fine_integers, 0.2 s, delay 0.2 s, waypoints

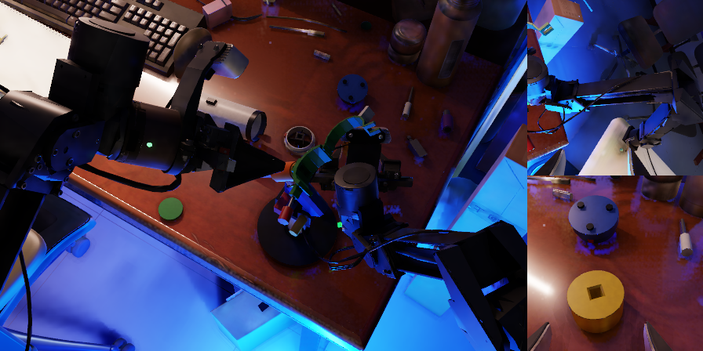R 514 -132 29, 92 -7 -38, -7 -100 2, 59. L 292 17 380, 9 -86 -50, -62 -44 65, 39. Camera 2 -4 879, 48 4 -88, 2 -100 -3
51446,-13176,2880,25643,-820,17176,5875,29214,1663,38007,20287,-6527,5016,3937

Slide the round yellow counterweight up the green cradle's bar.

51789,-13168,2672,25655,-837,17159,5998,29565,1597,38174,20132,-6669,5267,3972
